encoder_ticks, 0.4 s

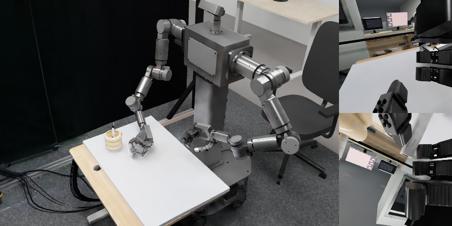R joints -78 99 -115 42 94 -43 -47, 490 -104 74, 100 -6 1, -6 -98 -17, 17, tips -60 -77 128, -63 -103 127, -35 -109 116, -5 -90 64. L joints -83 -46 -43 106 -112 -34 -12, 261 160 149, 79 17 -59, 27 -96 8, 30, tips -57 89 122, -59 122 118, -37 148 126, -11 105 32. Camera 1163 1305 1367, -46 -69 -56, -83 56 0
1161,3180,744,2526,3116,1562,1515,17,-60,-77,128,-63,-103,127,-35,-109,116,-5,-90,64,1101,1529,1557,3260,779,1666,1912,30,-57,89,122,-59,122,118,-37,148,126,-11,105,32

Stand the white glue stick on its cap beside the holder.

1163,3180,747,2521,3116,1561,1511,46,-59,-65,137,-69,-116,136,-45,-133,135,-5,-90,64,1101,1529,1557,3260,779,1666,1912,31,-57,89,122,-59,122,118,-37,148,126,-11,105,32
